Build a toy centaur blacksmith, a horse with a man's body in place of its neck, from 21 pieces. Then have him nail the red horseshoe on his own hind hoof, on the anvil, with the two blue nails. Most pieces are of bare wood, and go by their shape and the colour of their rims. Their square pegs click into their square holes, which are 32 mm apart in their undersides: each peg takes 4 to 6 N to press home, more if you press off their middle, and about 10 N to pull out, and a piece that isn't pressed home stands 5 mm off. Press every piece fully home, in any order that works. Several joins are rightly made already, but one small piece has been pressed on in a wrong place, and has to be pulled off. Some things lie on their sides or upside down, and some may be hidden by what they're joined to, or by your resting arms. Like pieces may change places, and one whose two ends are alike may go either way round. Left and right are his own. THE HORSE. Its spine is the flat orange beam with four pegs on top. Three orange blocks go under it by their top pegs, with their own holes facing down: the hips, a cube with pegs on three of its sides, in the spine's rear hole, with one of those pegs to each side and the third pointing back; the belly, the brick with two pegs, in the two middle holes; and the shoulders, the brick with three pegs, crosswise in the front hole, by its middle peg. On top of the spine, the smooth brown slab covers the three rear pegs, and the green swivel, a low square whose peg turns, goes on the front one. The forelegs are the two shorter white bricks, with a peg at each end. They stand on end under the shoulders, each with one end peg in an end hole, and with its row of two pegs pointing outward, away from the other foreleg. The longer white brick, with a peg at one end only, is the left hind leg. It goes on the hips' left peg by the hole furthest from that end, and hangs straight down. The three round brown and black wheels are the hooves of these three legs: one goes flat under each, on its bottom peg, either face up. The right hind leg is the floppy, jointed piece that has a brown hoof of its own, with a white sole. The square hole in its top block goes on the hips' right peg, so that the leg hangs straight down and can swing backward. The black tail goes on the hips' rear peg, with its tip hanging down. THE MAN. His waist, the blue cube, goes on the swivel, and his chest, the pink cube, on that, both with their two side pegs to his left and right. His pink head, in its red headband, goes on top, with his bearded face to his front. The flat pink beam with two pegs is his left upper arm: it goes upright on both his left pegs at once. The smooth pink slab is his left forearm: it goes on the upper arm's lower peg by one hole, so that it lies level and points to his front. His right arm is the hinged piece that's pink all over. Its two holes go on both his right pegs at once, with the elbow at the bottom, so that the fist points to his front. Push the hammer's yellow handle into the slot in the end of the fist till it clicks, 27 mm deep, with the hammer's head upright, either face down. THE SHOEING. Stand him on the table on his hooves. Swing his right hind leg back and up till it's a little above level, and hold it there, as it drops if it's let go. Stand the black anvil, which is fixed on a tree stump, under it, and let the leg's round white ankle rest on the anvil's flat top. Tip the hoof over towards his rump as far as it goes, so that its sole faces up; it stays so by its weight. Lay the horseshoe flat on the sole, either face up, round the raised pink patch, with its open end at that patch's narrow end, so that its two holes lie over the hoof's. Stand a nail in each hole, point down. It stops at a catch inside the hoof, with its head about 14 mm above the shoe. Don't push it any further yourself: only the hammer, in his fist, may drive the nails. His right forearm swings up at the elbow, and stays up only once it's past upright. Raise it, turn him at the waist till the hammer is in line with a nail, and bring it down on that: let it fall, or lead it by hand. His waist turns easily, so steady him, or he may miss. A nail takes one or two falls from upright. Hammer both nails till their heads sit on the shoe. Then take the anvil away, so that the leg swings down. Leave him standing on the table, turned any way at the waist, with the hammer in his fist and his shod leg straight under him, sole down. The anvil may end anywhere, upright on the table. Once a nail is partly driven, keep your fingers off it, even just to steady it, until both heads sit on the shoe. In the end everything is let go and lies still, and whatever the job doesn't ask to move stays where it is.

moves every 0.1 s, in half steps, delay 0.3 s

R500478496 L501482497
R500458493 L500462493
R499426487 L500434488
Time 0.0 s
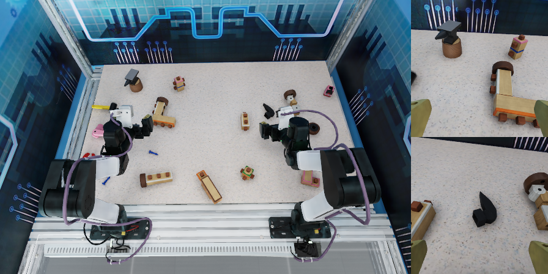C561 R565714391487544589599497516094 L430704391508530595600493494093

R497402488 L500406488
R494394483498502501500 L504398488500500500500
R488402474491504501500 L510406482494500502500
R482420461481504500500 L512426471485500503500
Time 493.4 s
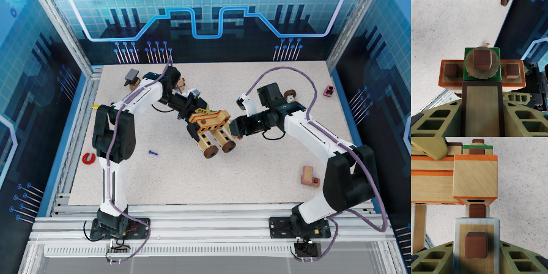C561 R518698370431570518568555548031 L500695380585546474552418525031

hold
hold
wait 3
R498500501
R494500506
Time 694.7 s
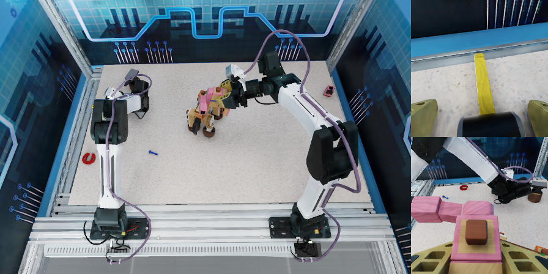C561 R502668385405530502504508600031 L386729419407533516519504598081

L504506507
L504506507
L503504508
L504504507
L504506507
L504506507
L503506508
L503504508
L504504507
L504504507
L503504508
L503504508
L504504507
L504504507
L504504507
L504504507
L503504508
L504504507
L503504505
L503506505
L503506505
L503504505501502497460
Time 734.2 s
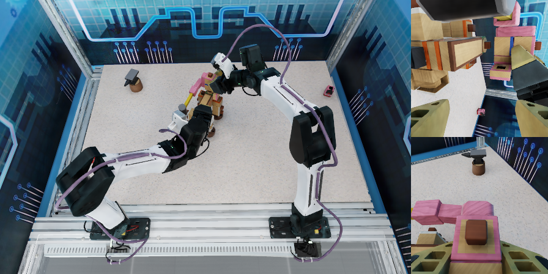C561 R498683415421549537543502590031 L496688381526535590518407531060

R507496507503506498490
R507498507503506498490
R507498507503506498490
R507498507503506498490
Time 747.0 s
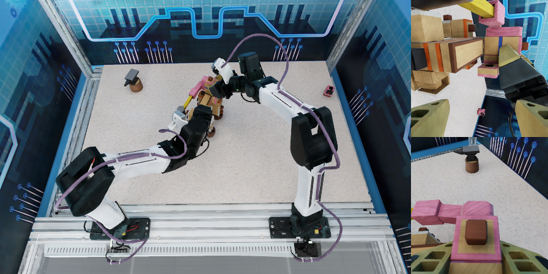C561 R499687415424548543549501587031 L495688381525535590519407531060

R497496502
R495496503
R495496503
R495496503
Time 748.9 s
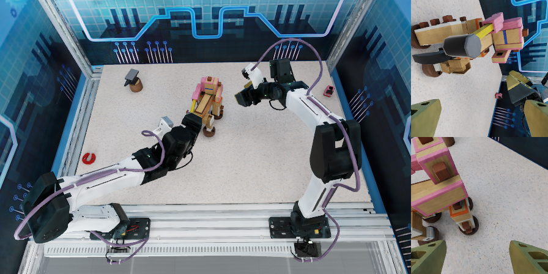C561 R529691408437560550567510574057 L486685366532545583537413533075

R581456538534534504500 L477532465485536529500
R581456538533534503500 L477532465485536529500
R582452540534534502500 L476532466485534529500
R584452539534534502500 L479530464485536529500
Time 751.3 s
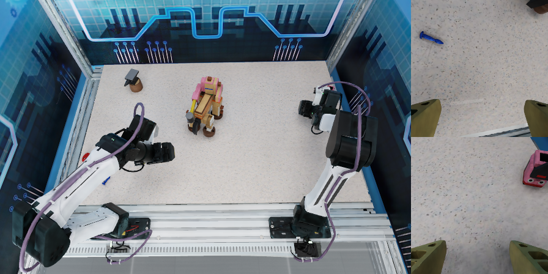C561 R611724415515562577598503479057 L457703346522592533597476500075

R575454550528524489500 L485502476487524513500
R558452553528516489500 L484502479487522513500
R545450559528510489500 L484502479489520512500
R538452563528508489500 L484502482489518512500
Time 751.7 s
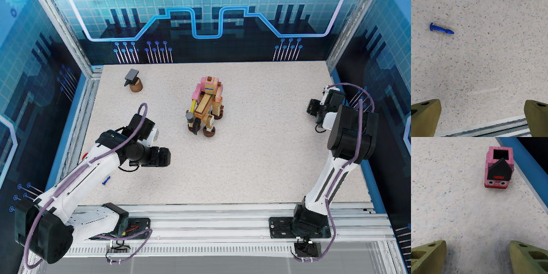C561 R623729418528561574593501464057 L454705343516596525598486489075

R535452558527506490500 L485500484490516511500
R533450552527506490500 L487498487492514510500
R530448547527504490500 L488498489494510509500
R526446540525504491500 L486498490492512510500
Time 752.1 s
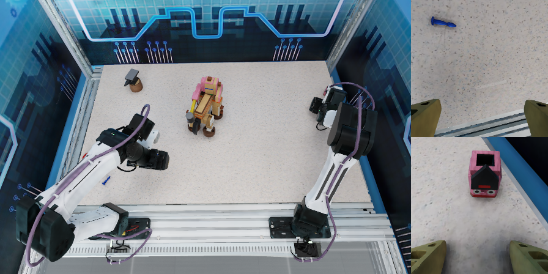C561 R627731422531560574592501460057 L452706341514597520598490481075

R524446534524504489500 L482500487491512513500
R523446533522504490500 L481500486490514514500
R522446531522504490500 L482500487491512513500
R522446531522504490500 L486498490492510510500
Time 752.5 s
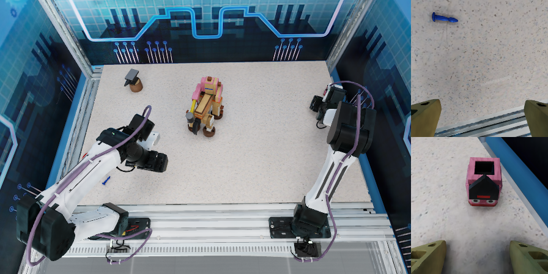C561 R628732425532559574592501460057 L450707340511598518597493477075

R521448529522504490500 L490496492494506506500
R521448529522504490500 L493494493495504503500
R521448529522504490500 L496494493495502503500
R519448530523504492500 L496494493495502503500
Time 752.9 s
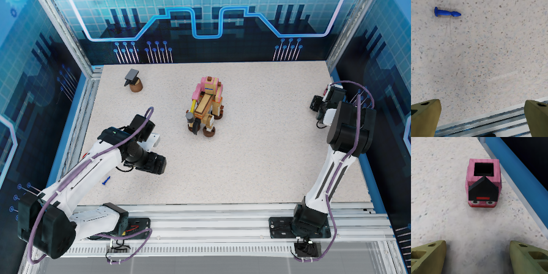C561 R629732425532559574592501460057 L449708338507599515596497472075

R519448530523502492500 L496494493495502503500
R519450530522502493500 L496494493495502503500
R518452529521502491500 L496494493495502503500
R517454527521502491500 L496494493495502503500
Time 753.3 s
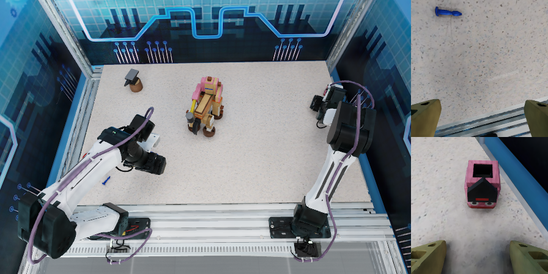C561 R629731425533558574591500459057 L448708338507599515596498472075

R515456524519502493500 L497494495495502503500
R515456524519502493500 L498494494494502502500
R513456525519502493500 L498494494
R513456525519502493500 L498496494
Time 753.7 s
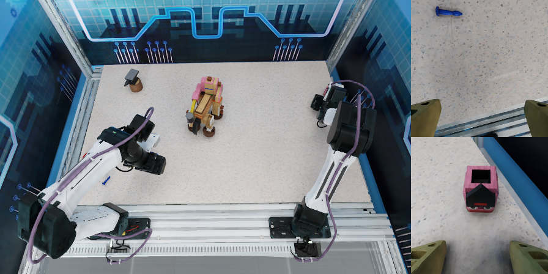C561 R629731425533558575591501459057 L448708338507599515596498472075

R515456524519502493500 L498496494
R515456524519502493500 L500496496
R513456525519502493500 L498496497
R515456524519502493500 L498496497
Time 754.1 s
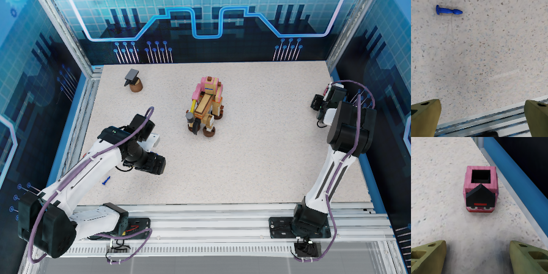C561 R629731425533558575591501459057 L448708338506599515596498472075

R513456525519502493500 L500496496
R513456525519502493500 L500496496
R513456525519502493500 L500496496
R515456524519502493500 L500496496
R513456525519502493500 L500496496
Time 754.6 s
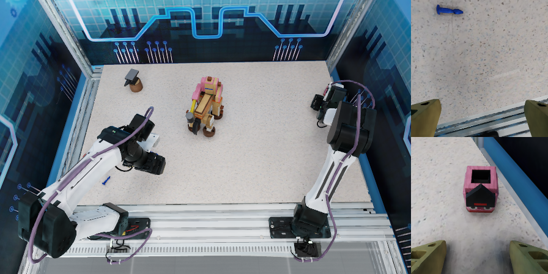C561 R629731425533558575591501459057 L448708338506599514596498472075

R512458523519502493500 L500496496
R513462520517502494500 L501498497
R513462520516502495500
R510466520516502495500
R510466520516502495500
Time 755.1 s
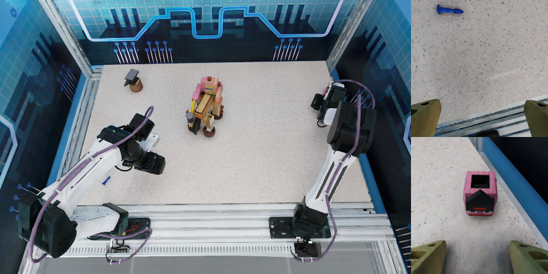C561 R630730426534556576591500459057 L448707338506599514596498472075

R512466519516500495500
R512466519516500495500
R509466518516500495500
R509468518516500495500
R509468518514500496500
R509468518514500496500
R509468518514500496500
R512454526519500493500
R515440531527500490500
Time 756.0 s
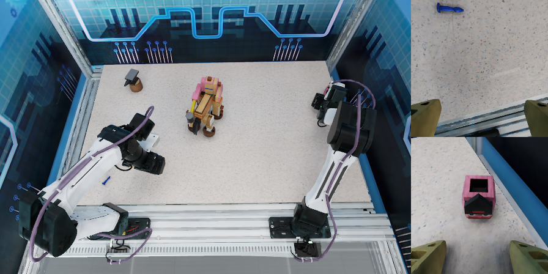C561 R630729426534555576591501459057 L448708338505599513596499471075

R515440531527500490500
R513446527523500492500
R511454521519500493500
R510458520517500494500
R508466516514500496500
R509472513511500495500
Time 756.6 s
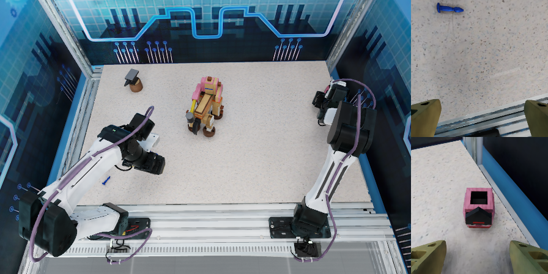C561 R631727428535552578591501459057 L448708338505599513596499471075

R506478510509500496500
R505482508508500497500
R504488507503500498500
R503490505
R503490505
R504488507
R504488507
R504488507
R504486507
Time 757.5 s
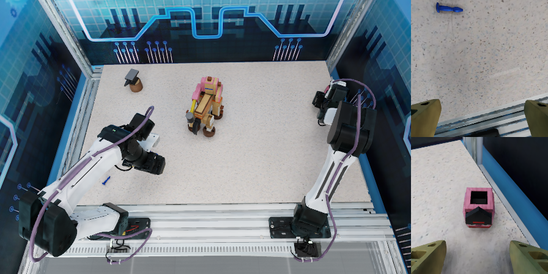C561 R631727428535552578591501459057 L448708338506599513596498471075

R504488507
R504488507
R504488507
R504488507
R504488507
R504488507
R504488507
R503490505
R502492503
R502494503
R502494503
R502494503
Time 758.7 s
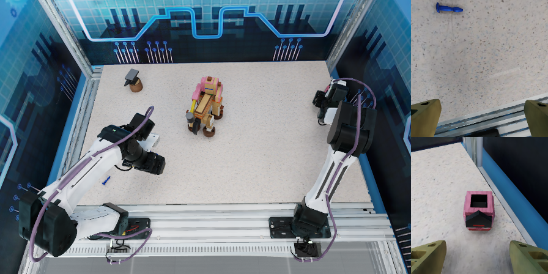C561 R631726428535551578591501459057 L448708338506599513596498471075

R502494503
R502492503
R502492503
R502492503
R502492503
R502492503
R502492503
R501494502
R501496502
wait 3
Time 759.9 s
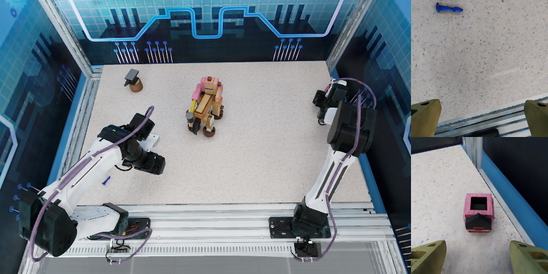C561 R631725429535550579591501458057 L448708338506599513596498471075

R504504509
R510510520
R513516527
R513522527
R507520515
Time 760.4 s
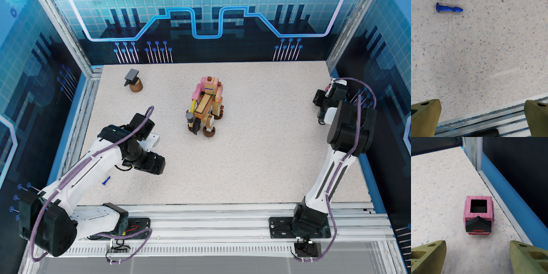C561 R632725430536549579591501458057 L448708338506599513596498471075

R505522511
R504524509
R505524511495502503500
R502524503492500503500
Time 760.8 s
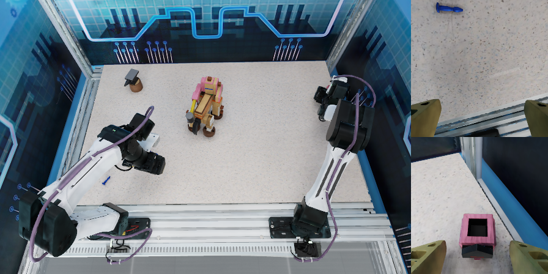C561 R634726435536547580591501458057 L448708338506599513596498471075

R500526500492500503500
R501526502492500503500
R500530504492500503500
R503532505491500504500
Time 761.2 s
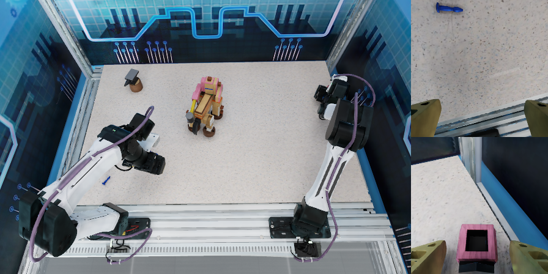C561 R635727437537546581591501458057 L448708338506599513596498471075

R500528500491500504500
R498524497491500504500
R496524491491500504500
R496524491491500504500
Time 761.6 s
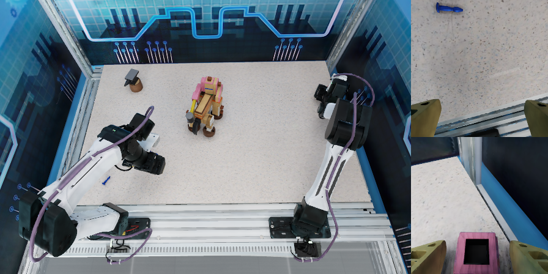C561 R636728440537546581591501458057 L448708338506599513596498471075

R495524489491500504500
R495524489491500504500
R495526489491500504500
R495526489491500504500
R495524489491500504500
R495524489491500504500
R495524489491500504500
R495524489491500504500
R495524489491500504500
R496524491491500504500
R495520492492500503500
R497516495495500503500
R498510497
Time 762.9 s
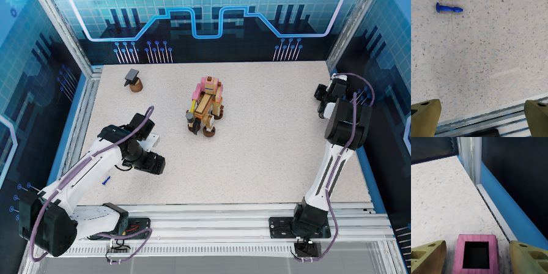C561 R636728440537547580591501458058 L448708338506599513596498471075

R498508497
R498506497
R498506497
R498506497
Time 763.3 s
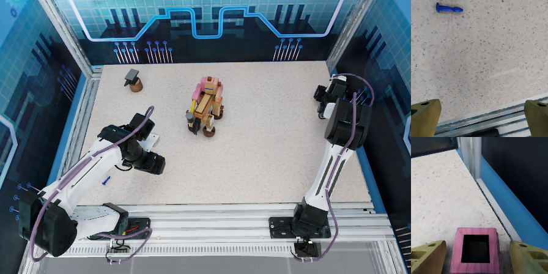C561 R636730439537549579591501458058 L448708338506599513596498471075

R498506497
R498506497
R498506497
R498506497
R499506498
R499504498498500501461
R499504498498500501461
R497504499498500501479
R497502499500500500488
R499502498500500500487
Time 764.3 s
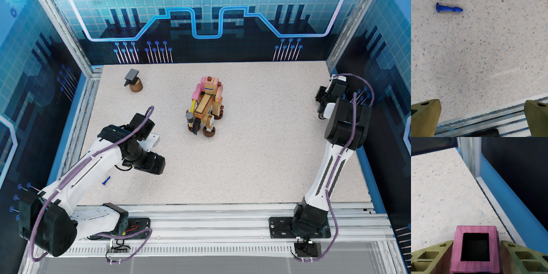C561 R636730439537549579591501458036 L448708338506599513596498471075

R497502499500500500488
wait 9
R492476491
R485450481
R476414466497498499490
R467378457
R450372456499486487490
R437380457499476477490
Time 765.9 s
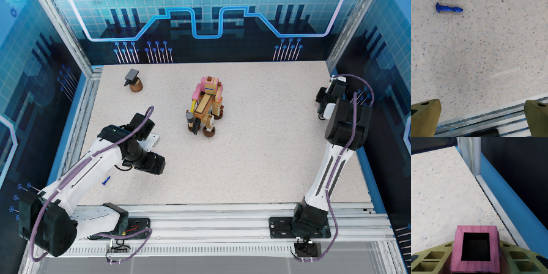C561 R635730437537550578590501457032 L448708338506599513596498471075

R442418468498476478490
R439452468493470474490
R437466464491466468490
R427464457491460463490
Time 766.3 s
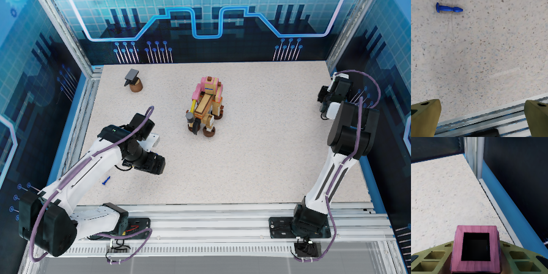C561 R630718429535552578592496461032 L448708338506599513596498471075

R422446464496454460490
R422432471502452458490
R425428472504452457490
R423434473503450460490
